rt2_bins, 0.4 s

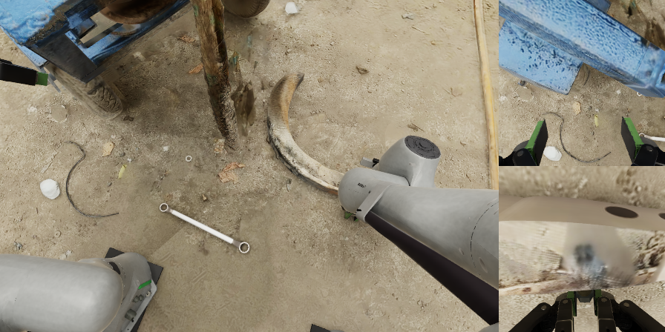R 383 -257 18, -25 0 -97, 1 -100 0, 22. L 348 521 391, 48 0 -88, 2 -100 1, 88. Camera 164 -6 838, 31 10 -95, 33 -95 0

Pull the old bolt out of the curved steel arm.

0 120 128 129 127 128 128 255 128 128 128 128 128 128 0
